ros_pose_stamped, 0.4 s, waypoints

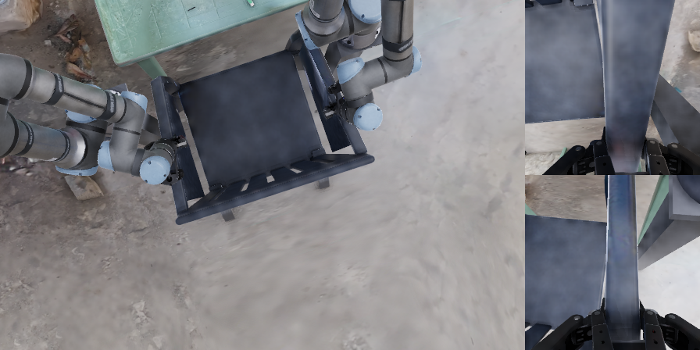R -211 -290 -13, 34 5 -94, 11 -99 -1, 40. L -144 273 -4, 38 -5 -92, 12 99 0, 39. Camera -410 -5 1597, 3 2 -100, -33 -94 -3
right_pose: {position: {x: -0.2114, y: -0.2901, z: -0.0131}, orientation: {x: -0.984, y: -0.051, z: -0.172, w: 0.016}}
right_gripper: {position: 0.0395}
left_pose: {position: {x: -0.1445, y: 0.2733, z: -0.0038}, orientation: {x: 0.060, y: 0.979, z: -0.014, w: 0.193}}
left_gripper: {position: 0.0389}

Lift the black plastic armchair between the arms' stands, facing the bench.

right_pose: {position: {x: -0.2114, y: -0.2901, z: -0.0191}, orientation: {x: -0.984, y: -0.051, z: -0.172, w: 0.016}}
right_gripper: {position: 0.0000}
left_pose: {position: {x: -0.1430, y: 0.2740, z: -0.0108}, orientation: {x: 0.060, y: 0.979, z: -0.011, w: 0.196}}
left_gripper: {position: 0.0004}
